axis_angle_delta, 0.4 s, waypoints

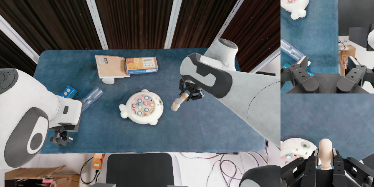R 526 -216 155, -19 22 -96, -69 -72 -3, 26. L 327 256 315, -2 1 -100, -100 1 2, 85. Camera 211 -4 868, 42 2 -91, 3 -100 -1

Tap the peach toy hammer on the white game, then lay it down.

right position: -1.0 -9.2 -7.6; rotation: -0.98 0.21 0.04 2.1; gripper: 0.0
